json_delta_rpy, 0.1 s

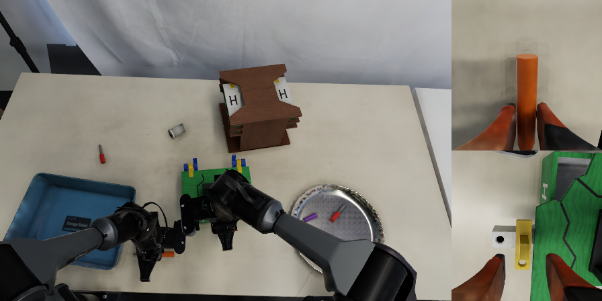R 207 -9 143, 5 6 -100, 98 16 6, 34. L 139 155 33, -13 -1 -99, -99 -4 13, 14. Camera 7 -12 878, 46 -1 -89, 3 -100 2

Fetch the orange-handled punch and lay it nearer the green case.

{"right": {"grip": 0.36}, "left": {"position": {"x": -0.4, "y": 0.0, "z": -2.1}, "rotation": {"roll": 0.0, "pitch": -0.1, "yaw": 0.1}, "grip": 0.00}}
